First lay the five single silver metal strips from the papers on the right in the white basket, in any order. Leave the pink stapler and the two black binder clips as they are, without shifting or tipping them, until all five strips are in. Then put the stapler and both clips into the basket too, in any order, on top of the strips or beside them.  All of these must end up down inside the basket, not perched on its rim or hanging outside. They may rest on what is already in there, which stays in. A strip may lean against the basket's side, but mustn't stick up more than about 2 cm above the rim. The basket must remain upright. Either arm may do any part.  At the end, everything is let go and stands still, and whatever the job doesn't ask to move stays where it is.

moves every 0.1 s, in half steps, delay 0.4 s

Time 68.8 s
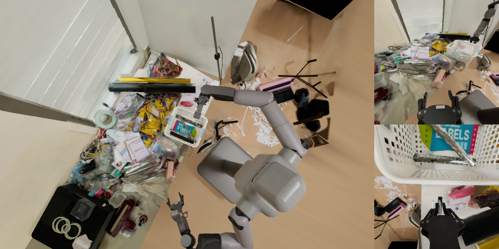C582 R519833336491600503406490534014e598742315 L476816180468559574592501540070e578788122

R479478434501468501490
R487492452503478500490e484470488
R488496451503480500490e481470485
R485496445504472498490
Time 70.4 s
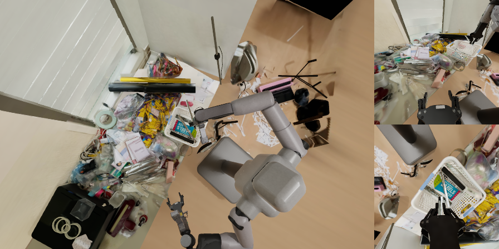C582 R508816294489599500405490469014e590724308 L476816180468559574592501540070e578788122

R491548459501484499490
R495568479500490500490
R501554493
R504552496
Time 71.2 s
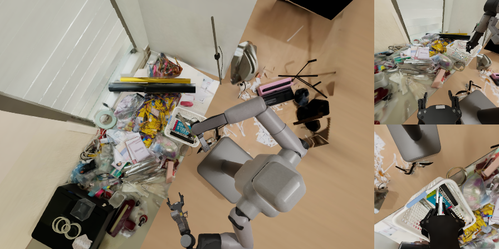C582 R504828279487599499415488448014e582729302 L476816180468559574592501540070e578788122

R500530500
R500532500
R501528499
R500522497e500528500
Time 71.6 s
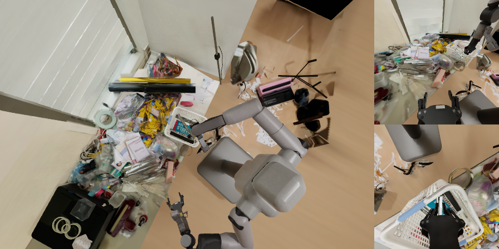C582 R505836279488599499415489448014e581735302 L476816180468559574592501540070e578788122

R500518497e501530501
R501516496
R501516501
R499516501
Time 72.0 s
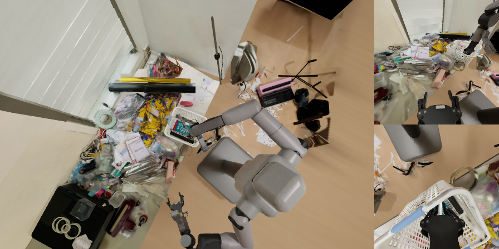C582 R504841279488599499416489448014e581739302 L476816180468559574592501540070e578788122

R499514501
R501508499500500500514
R501504499500500500512e501512501
R499504499500500500509e501512501
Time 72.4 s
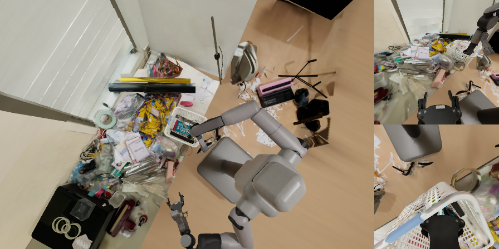C582 R505844279488599499415489448014e581742302 L476816180468559574592501540070e578788122

R500504497
hold
hold
hold
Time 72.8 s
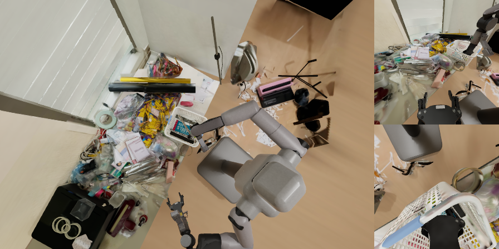C582 R504845279488599498415489448024e581744302 L476816180468559574592501540070e578788122

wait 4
R500454500
R500408500
R493380504
R495380506
R496398510499504501500
R495414514496508499500
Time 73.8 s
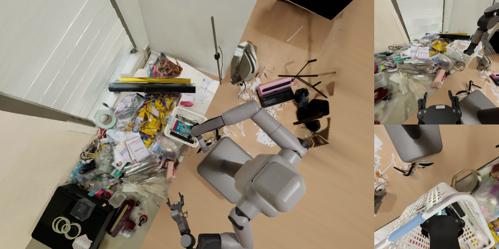C582 R505840278489599498415490449025e582742303 L476816180468559574592501540070e578788122

R497446527491516495500
R496466537487524493500
R500486544483528492511e504490501
R502496545481530494511e503492500
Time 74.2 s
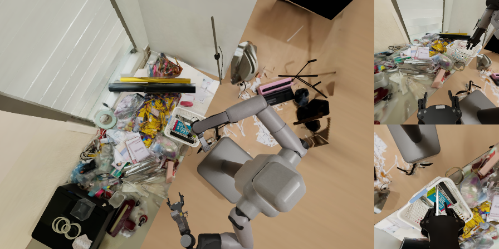C582 R505819279490599497414490450025e585731305 L476816180468559574592501540070e578788122

R501500555484532494507
R501500552481532494500
R502502548480530495500
R500500547480530495500e504510504
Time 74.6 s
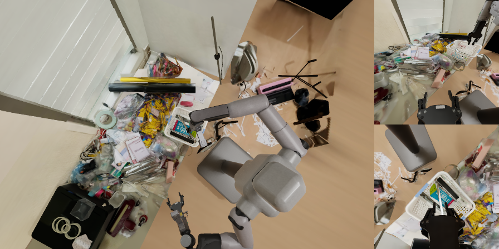C582 R505813285494599487406490467031e586730306 L476816180468559574592501540070e578788122

R500500547479532497509e504508504
R502502554483532498509
R505504551483532498505
R505502551482532499500
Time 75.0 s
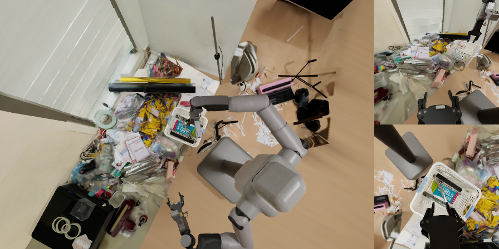C582 R506813295494597475401491490035e587732307 L476816180468559574592501540070e578788122

R502502551486534501500
R502502554490536502500
R502500554493534502507
R502500557494536500507e519492512
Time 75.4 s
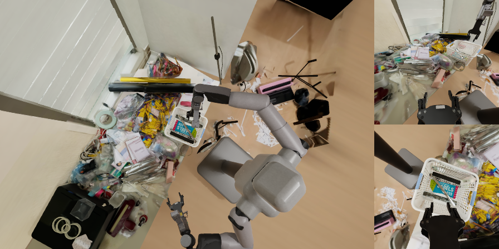C582 R506813305488592462401493516043e590735309 L476816180468559574592501540070e578788122

R501500558496538502500e519490512
R505500565500536500500
R505498559497536500508
R502498557497536500508
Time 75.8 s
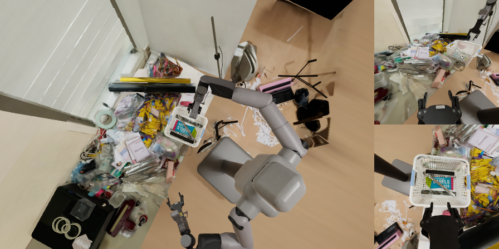C582 R506813314479590461408495538047e593737312 L476816180468559574592501540070e578788122

R502502554497536500505
R500504550496536502500
R499514540497536500500
R497520530497536500500
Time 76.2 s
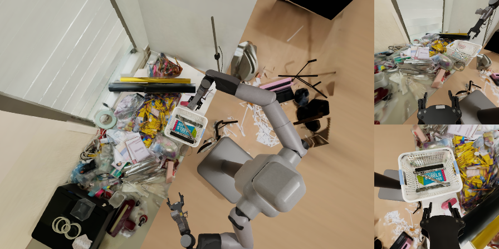C582 R507813328468589467423496564056e598736315 L476816180468559574592501540070e578788122

R493528513497536500500
R493536507497536500500
R493540499497534500500
R491542497497534500500
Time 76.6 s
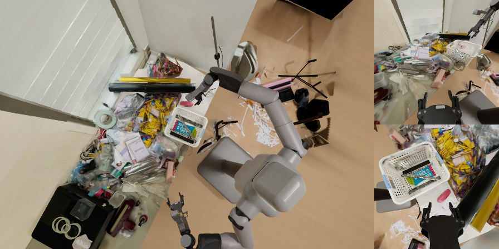C582 R506815337460588475443497582057e602737317 L476816180468559574592501540070e578788122

R491542495497534500500
R491544495499534499500
R496526496499520499500
R496522493497516500500
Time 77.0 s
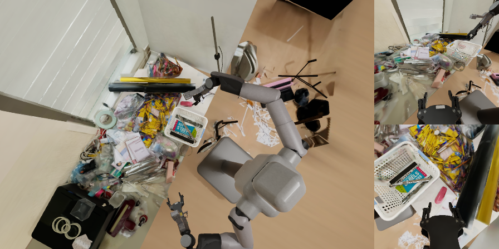C582 R504823338455588486468498595057e605741318 L476816180468559574592501540070e578788122

R492524500499522501500
R496530496497520500500
R498518496497512500500e503526497
R496512496499510499500e503524497
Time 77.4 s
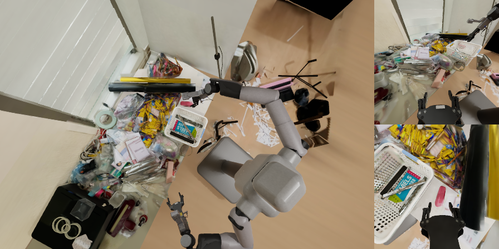C582 R502829339453588495486498599057e606745319 L476816180468559574592501540070e578788122

R494512497499512501500
R494516497499512501500
R498516496499510499500
R497514497499510499500
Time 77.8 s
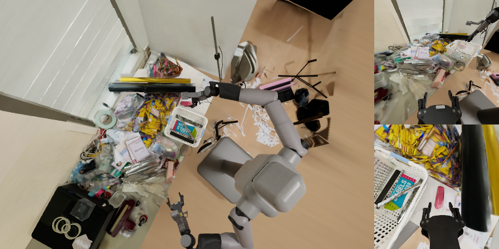C582 R502832339453588499496499600057e606749318 L476816180468559574592501540070e578788122

R494512497499512501500
R496510499500508500500
R498506496
hold
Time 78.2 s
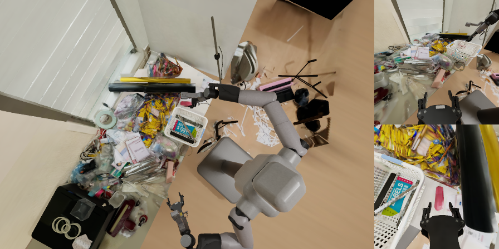C582 R501835339453588502505500600057e606753318 L476816180468559574592501540070e578788122

hold
hold
hold
hold
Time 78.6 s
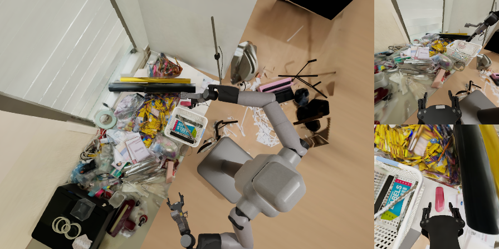C582 R500837338453588504509500600057e606754317 L476816180468559574592501540070e578788122

R499516501500498500500
R494534503500496500500
R494542500
R493540499
R490536499
R490538499
R493524499500500500460
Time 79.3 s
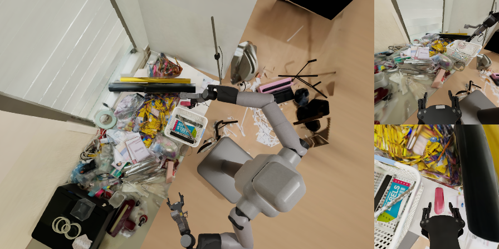C582 R499841339453588504508500600057e603756315 L476816180468559574592501540070e578788122

R499510499500500500460
R500502500500498500460
R501500501500498500464
R501500501500500500464
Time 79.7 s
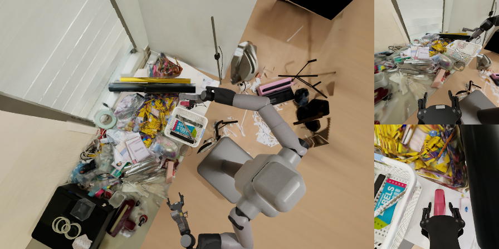C582 R497847339453588503508500600051e600759313 L476816180468559574592501540070e578788122

R503502500500500500464
R501482499
R500460500
R497444503
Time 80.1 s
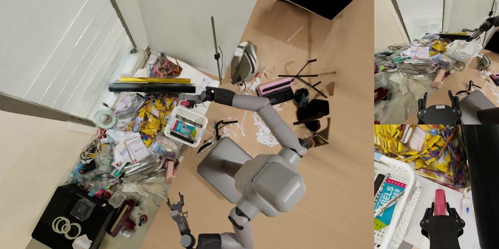C582 R497848339453588503507501600037e599759313 L476816180468559574592501540070e578788122

R497442506
R499466504
R497484503e504504501
hold
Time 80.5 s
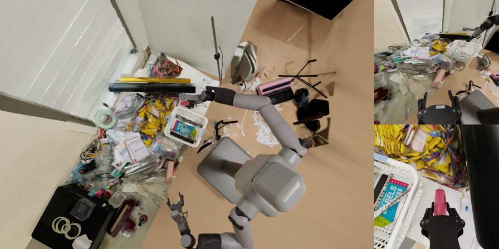C582 R497842338453588503507501600037e601757314 L476816180468559574592501540070e578788122

hold
hold
hold
hold
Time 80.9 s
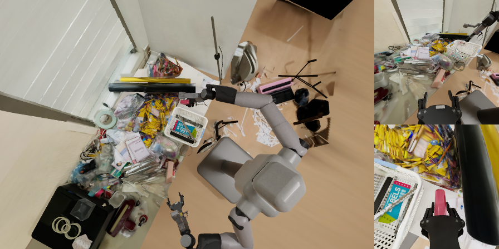C582 R497838339453588503507500600037e602755315 L476816180468559574592501540070e578788122

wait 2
R507452501
R516406501
R508380500
R505388491503504503490
R496420466501508501490
R488446445500510503490
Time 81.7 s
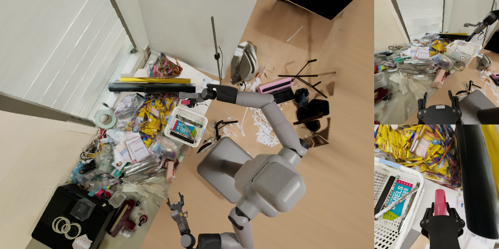C582 R500830338454589502507501600037e605753317 L476816180468559574592501540070e578788122

R490472449499508501490
R487490444499508501490
R482498437500512500490
R477502416497512500490e473506488
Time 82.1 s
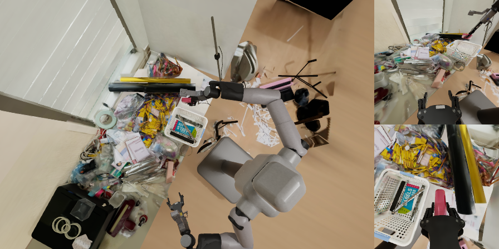C582 R500813333453588507513500599037e609749319 L476816180468559574592501540070e578788122

R485502443497508500490e480488495
R487500452503508500490
R482498445503514500490
R477500419500510500490
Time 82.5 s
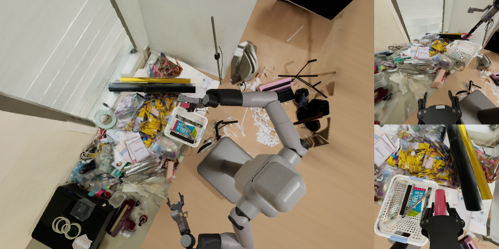C582 R497811323454588510522501598037e608752318 L476816180468559574592501540070e578788122

R484500444500506500490
R485500445499508499490
R484502438500514500490
R477502419500512500490
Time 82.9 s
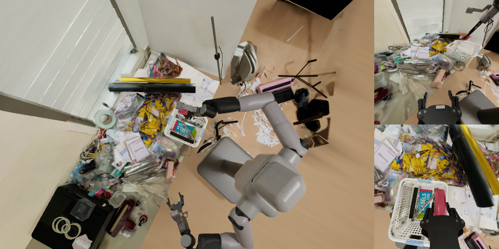C582 R494811310455588515532500595037e602752316 L476816180468559574592501540070e578788122

R487502444499506499490
R485518451500506500490
R481534453500514500490e464506472
R487530452499506499490e469498477
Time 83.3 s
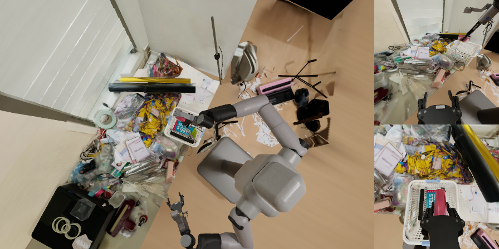C582 R490811299457588519540500592037e596754312 L476816180468559574592501540070e578788122

R491540483
R487558502
R494562497500502497490
R496564496
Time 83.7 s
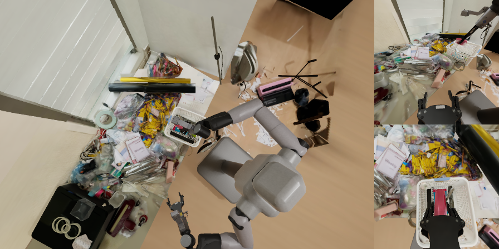C582 R487816289458588520545501589037e590756307 L476816180468559574592501540070e578788122

R492564500
R497566503
R499540501
R497532500
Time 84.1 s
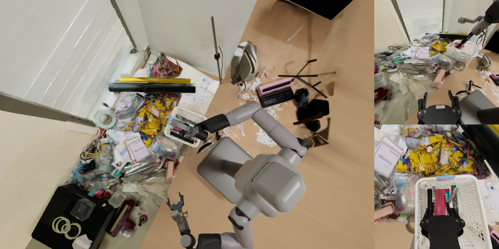C582 R485825289457588521546501589037e588759305 L476816180468559574592501540070e578788122

R494532500
R499534501
R500528500
R497520500
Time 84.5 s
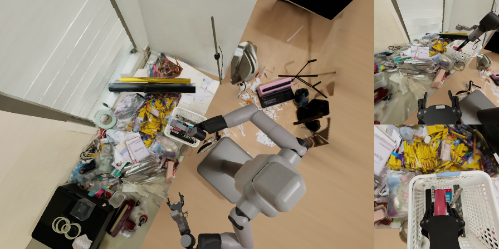C582 R484835290458588521546501589037e587763302 L476816180468559574592501540070e578788122

R499518499
R499516499
R499516499
R497516500
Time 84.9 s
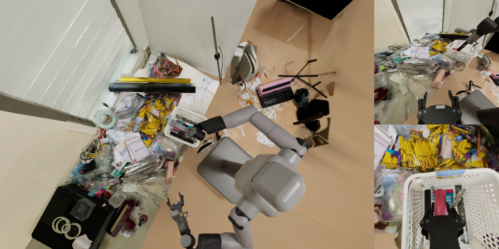C582 R483840290458588521546501589037e586764301 L476816180468559574592501540070e578788122

R497514500
R500508500501500499514
R501504499500500500514
R501502499500500500511
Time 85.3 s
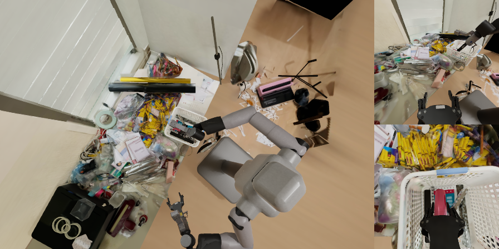C582 R483843291458588521546501589037e585765300 L476816180468559574592501540070e578788122

hold
hold
hold
hold
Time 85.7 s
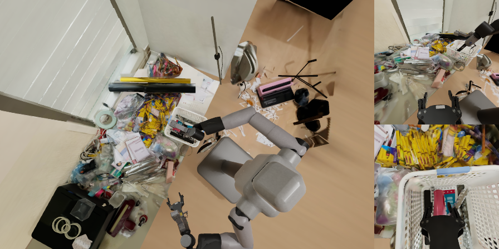C582 R483844290458588521546501589049e585765299 L476816180468559574592501540070e578788122

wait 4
R500454500
R500406500
R492376503
R495378506
R509396517e518470528
R521410528503500506500e530476533
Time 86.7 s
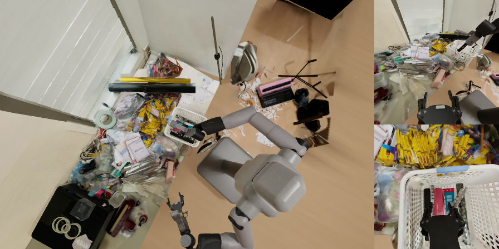C582 R484840290459589521546500589049e586764300 L476816180468559574592501540070e578788122

R537442540
R546462545
R543476542502500504500
R543484542
